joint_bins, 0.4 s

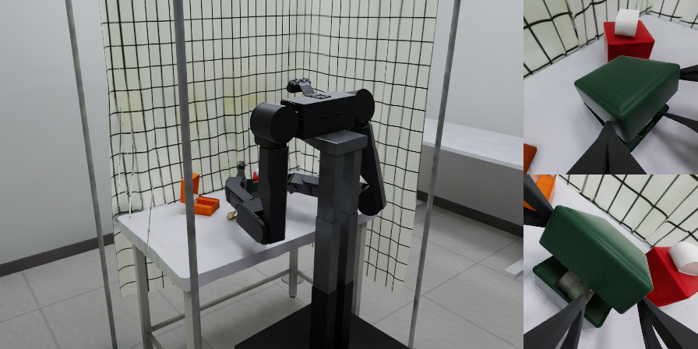R joints 15 3 25 -109 30 0 32, 345 -65 80, 90 14 -42, 34 -82 45, 52. L joints -1 -3 -5 101 13 -44 -42, 378 32 96, 55 -69 -47, -77 -63 2, 0. Camera -1073 1159 834, 72 -61 -34, -64 -76 0

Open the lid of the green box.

127 130 130 128 127 126 129 133 129 128 127 128 129 128 127 0
